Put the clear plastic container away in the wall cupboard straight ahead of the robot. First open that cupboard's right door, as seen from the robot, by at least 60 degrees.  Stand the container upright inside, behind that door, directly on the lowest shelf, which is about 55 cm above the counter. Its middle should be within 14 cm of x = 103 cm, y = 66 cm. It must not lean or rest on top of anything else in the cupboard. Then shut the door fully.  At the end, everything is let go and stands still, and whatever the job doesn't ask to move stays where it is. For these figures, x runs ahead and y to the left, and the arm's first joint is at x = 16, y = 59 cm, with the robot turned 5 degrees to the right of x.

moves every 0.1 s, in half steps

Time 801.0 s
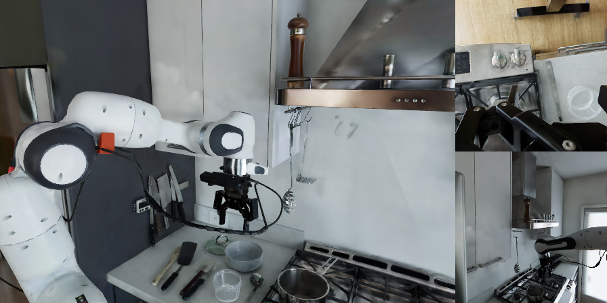C513 R501610454494599486424504564089e412533388

R494492517510506503500
R488484535520510505500
R480470560534520509500
R475460576547526512500
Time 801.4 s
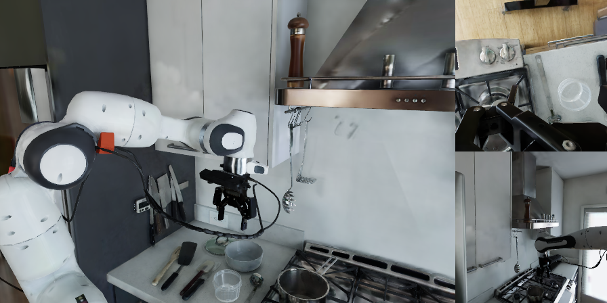C513 R499608459490599496427495568089e412533388

R472452581553530513500
R469448582554532514500
R467448578554534514500
R463454576556534515500
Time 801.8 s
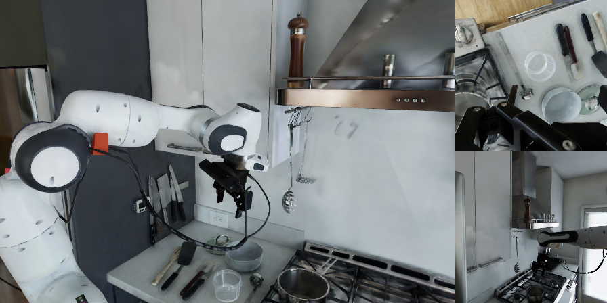C513 R496601473484596524438471573089e411533385

R460458574556534515500
R457462572555534517500
R456462569555534517500
R456460569555534517500
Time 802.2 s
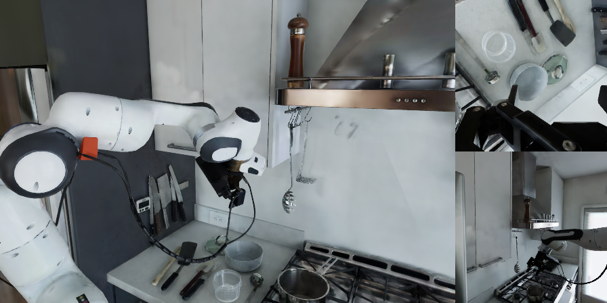C513 R493595485482584552452447570089e407533381

R455460566557534518500
R456460565557534518500
R456460562557534518500
R457462560555532517500
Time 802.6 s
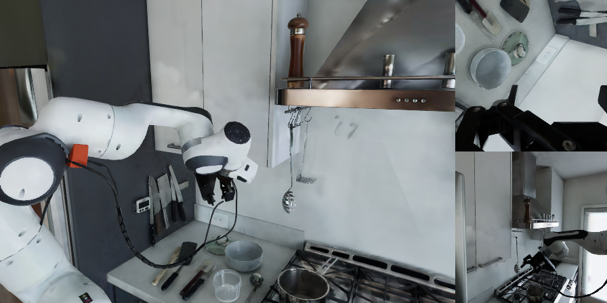C513 R489589498486564576469425558089e404534375

R458462559555530517500
R460462558554530514500
R462460559554530514500
R462460559554530514500
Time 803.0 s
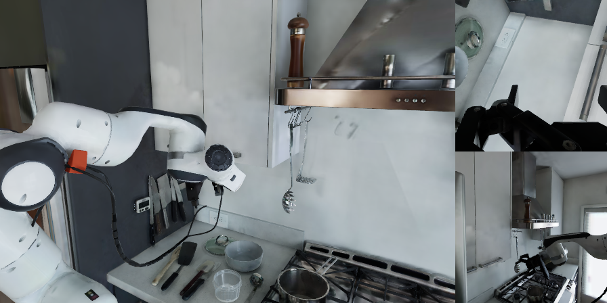C513 R484582510495539592484409537089e404535371

R461460561553530513500
R462460563553530513500
R464458567551530512500
R469458575551530512500
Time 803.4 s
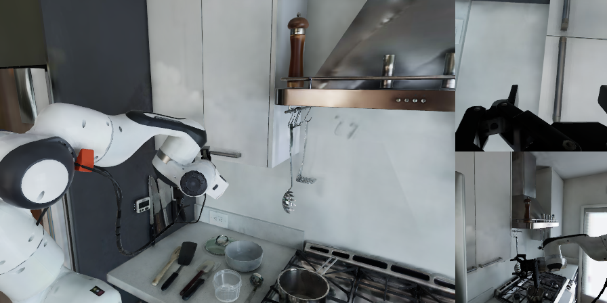C513 R478575520508510599497401511089e406535371

R483474555533522508500
R495486535517514503500
R506490518508506498500
R509488508505502496500
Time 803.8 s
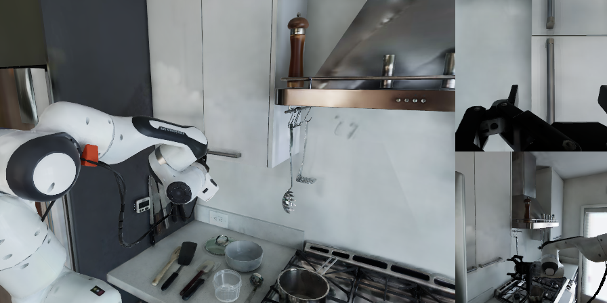C513 R476573525515501599501400501089e406534375

R505490503
R505492503
R503494502
R504498500
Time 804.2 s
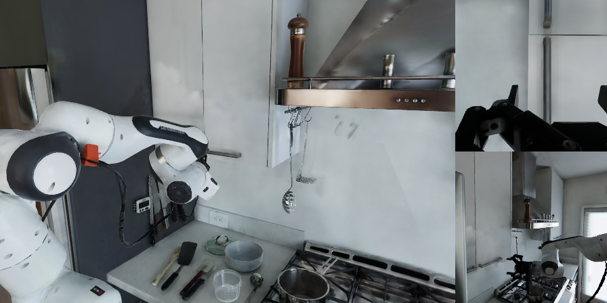C513 R477572526515500599499400500089e406534375

hold
hold
hold
hold
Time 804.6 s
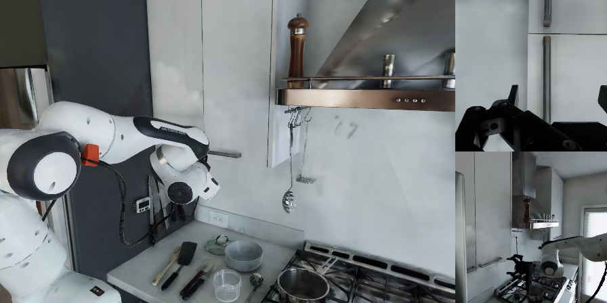C513 R477572526515500599499400500089e407534376

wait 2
R502498524
R507498551
R513500587
R515504619
R518506625
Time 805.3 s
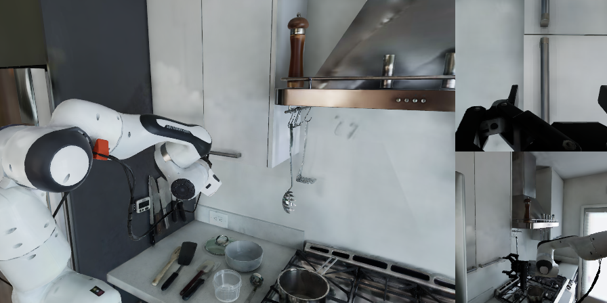C513 R479571535515498599499400498089e409533383

R518508621
R518508602
R517504585
R510502557
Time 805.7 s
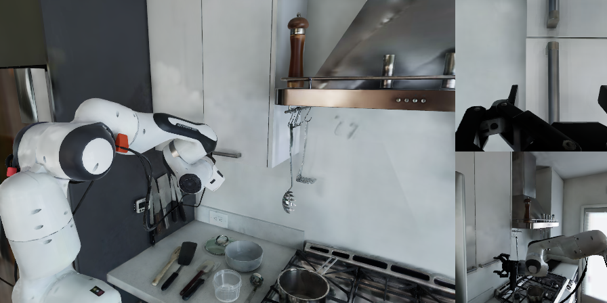C513 R481572549514498599499400498089e414534396

R503500534
R500500516
R496500507
R493500503
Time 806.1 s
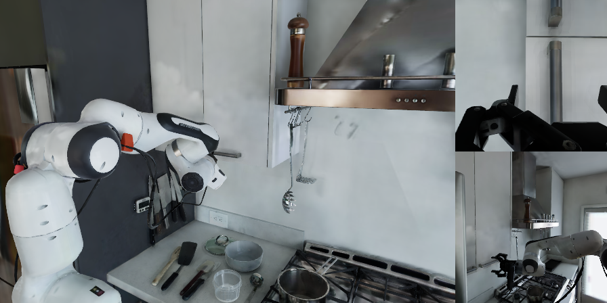C513 R482572552514498599499400498089e416534399

R492500502
R493502500
R495502501
hold
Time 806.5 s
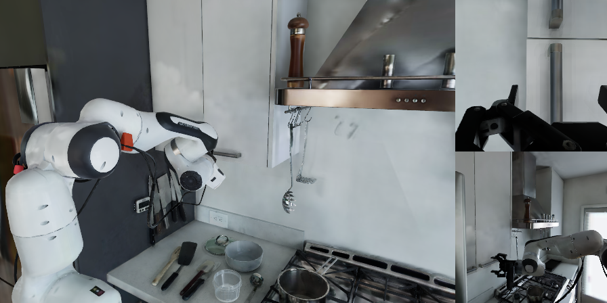C513 R481572552515499599499400500089e415534399

hold
hold
hold
hold
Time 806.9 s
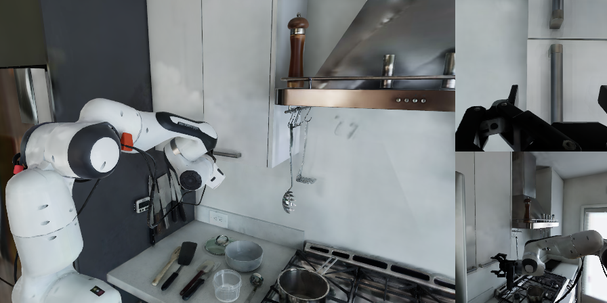C513 R481572552515500599499400500089e415534399

R501498517499500502460
R503498534499500502460
R504498544502500501460
R506502548501500503460
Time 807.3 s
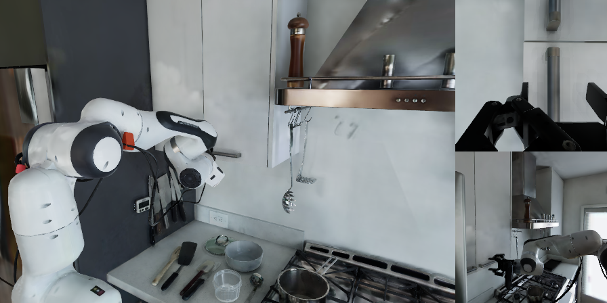C513 R481571555515499599499400500063e416534401

R508508537499500502460
R509508524498500499460
R508506514500500500460
R506502509500500500460
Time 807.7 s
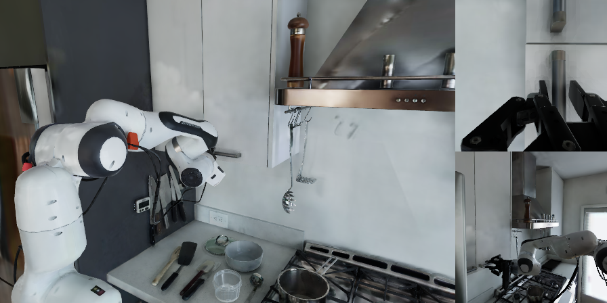C513 R481572558515500599499400500027e417535404

R504502505500500500469
R504502505500500500478
R499500490500496500485
R492500474500494500485
R483500447500486500485
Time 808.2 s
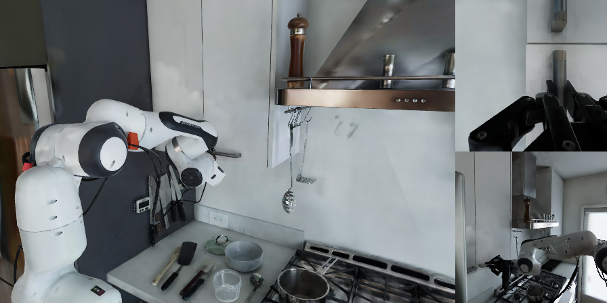C513 R481572558514500599499400500016e417535403

R475500422500480500490
R469500385502472501490
R469500355502466501490
R477500329502464504490
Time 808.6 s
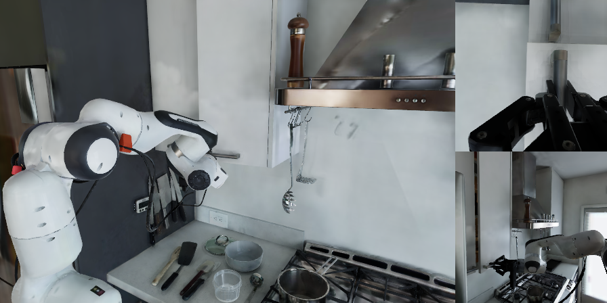C513 R478572549501501600497400501016e415534396

R488500315501462505490
R507498310501464505490
R523498311500466507490
R543498316500468507490
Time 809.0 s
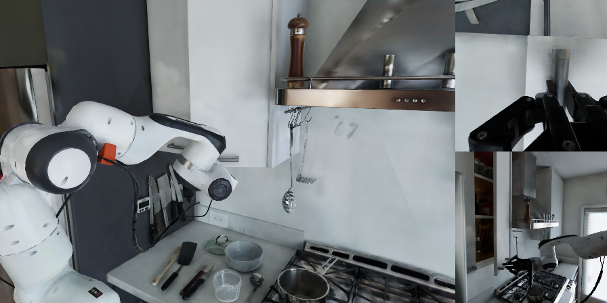C513 R477572526481501598496400500016e412533382

R559498325499468509490
R576498340499468509490
R586498353499468509490
R595498373498466508490
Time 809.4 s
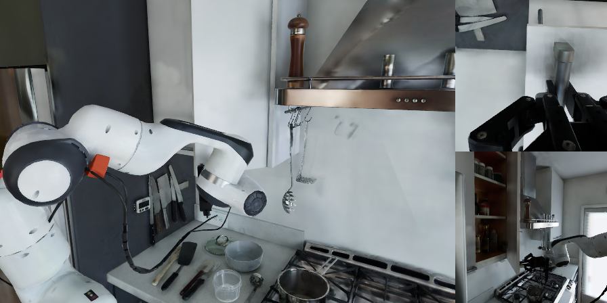C513 R487572502466499594497400497016e414534379

R599498394496464507490
R590498421494464506490
R581498439492464505490
R565498458492468505490
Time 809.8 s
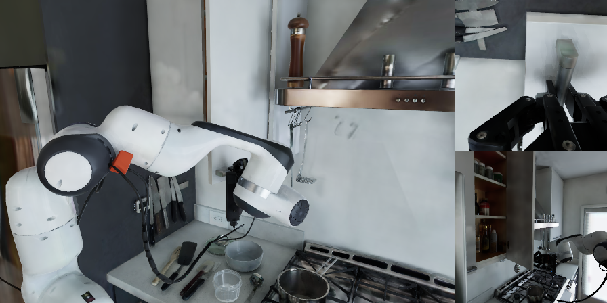C513 R500572488454497589497400496016e425535390

R556498469491472504490
R539498482491480504490
R527498490491488504490
R515498498491492506490
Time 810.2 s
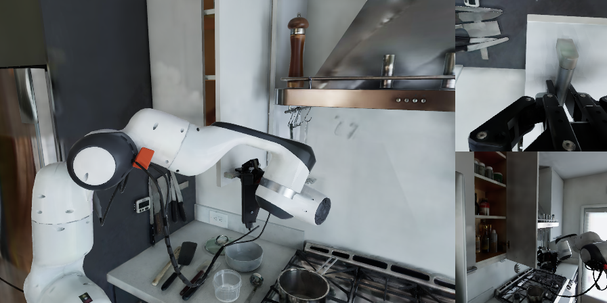C513 R505572485446498584497400496016e433537398

R509498501491496506490
R507498504491496506490
R505498503491498506490
R505498503491498506490
R505498503493498508490
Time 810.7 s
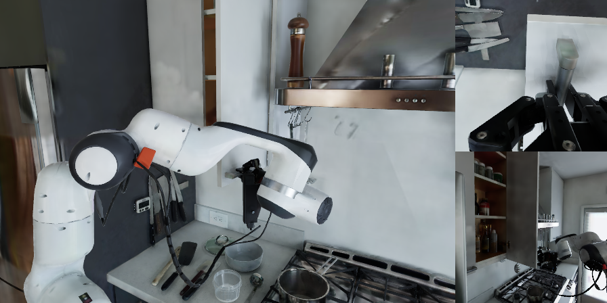C513 R505572485446499584497400496016e434538399

R505498503493498508527
R505498503493498508527
R505498503493498508526
R503502502493498508517
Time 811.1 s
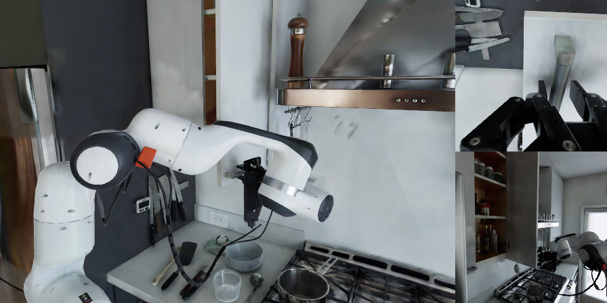C513 R506571485446500584497400498038e434538399

R500504500494498506509
R498504499497498505500
R495502497
R495500497
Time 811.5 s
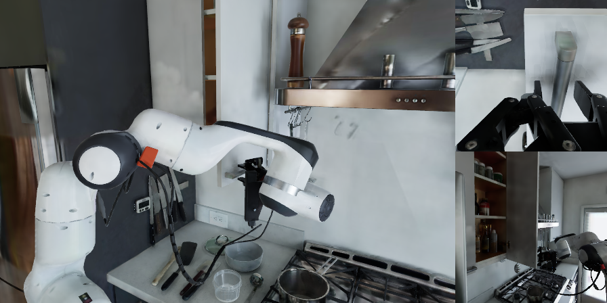C513 R507572486446500584500400500042e435538400

R493498496
R493498496
R495498497
R496498495
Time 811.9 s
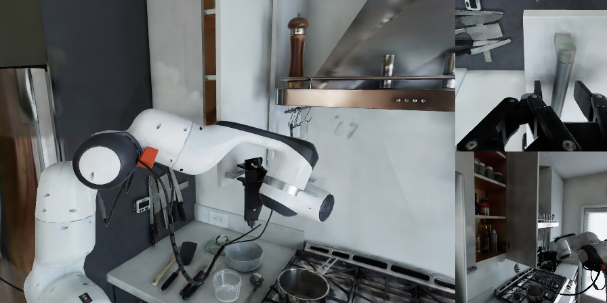C513 R506572486445500584500400500042e435538400

R505500484
R515500472
R529506452499500497500
R542514439500502493500
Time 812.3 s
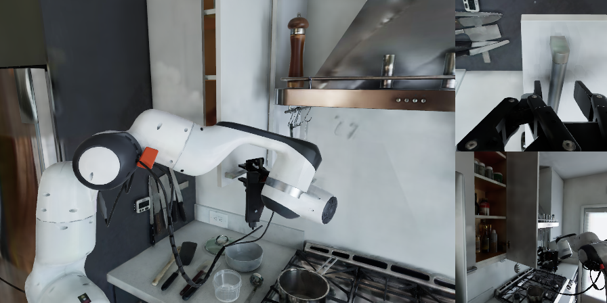C513 R508571482445499584501400499042e436538400

R540548442498508476500
R532582451499512460500
R517608468500516446500
R508620484499520439500
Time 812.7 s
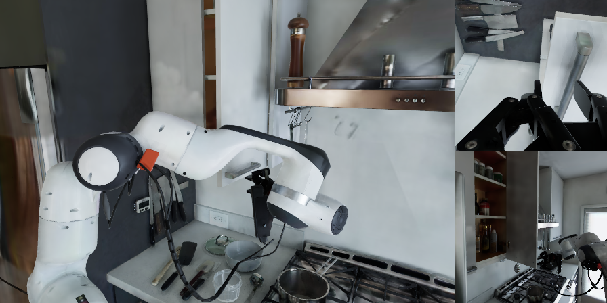C513 R514581475451508587485401500042e437538399

R496624491501522437500
R486618492502522436500
R478614494502520436500
R473614495500520434500
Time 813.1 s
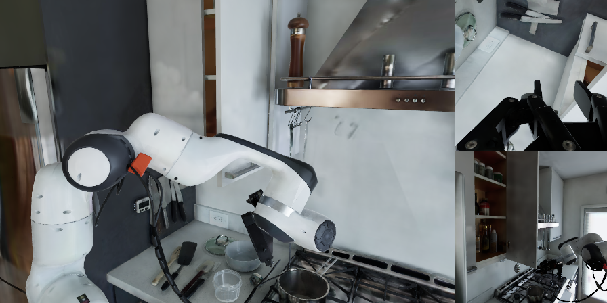C513 R516600474465521591458410504042e433537396

R469620500498518433500
R468626506495516431500
R467634513490512431500
R468636518489512433500
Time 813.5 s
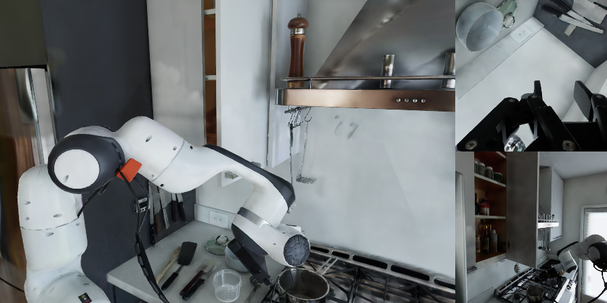C513 R514620476480533592433427512042e428535392

R471638525486512433500
R472640527485510432500
R472644530479508434500
R474648531477508434500
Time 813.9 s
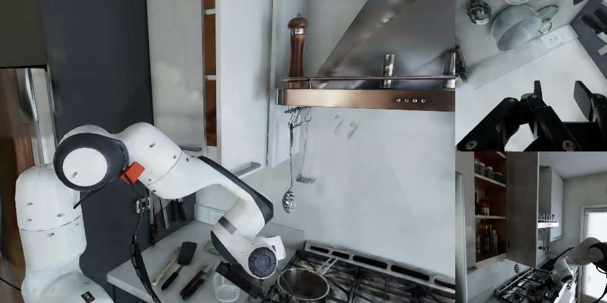C513 R511640482497543590416450521042e427535395

R477654535472506434500
R478662536469506435500
R482656534468502441500
R484648530467502447500
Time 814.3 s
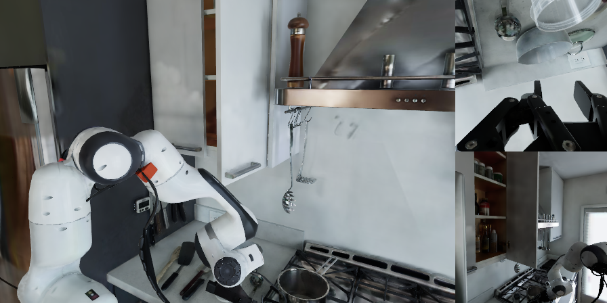C513 R507661489515550585407478530042e429538406

R492622521469500455500
R500600516473500460500
R506562509480498471500
R510536499485498479500
